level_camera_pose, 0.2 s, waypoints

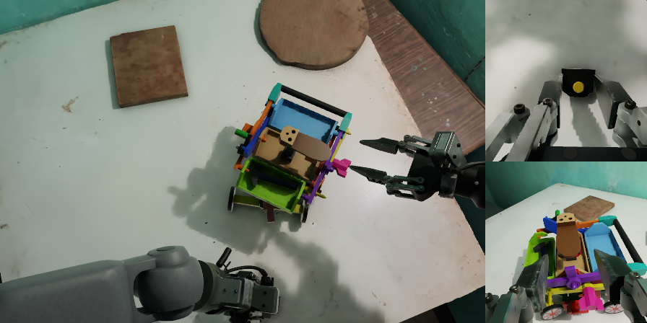R 192 676 250, -83 40 38, 43 2 90, 47. L 58 903 29, 56 83 -7, -13 0 -99, 30. Camera 922, 0 94 33, 100 0 0
R548669312417540538543502590047 L515726257556583493487500401030

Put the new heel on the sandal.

L515725257556583493487500401000
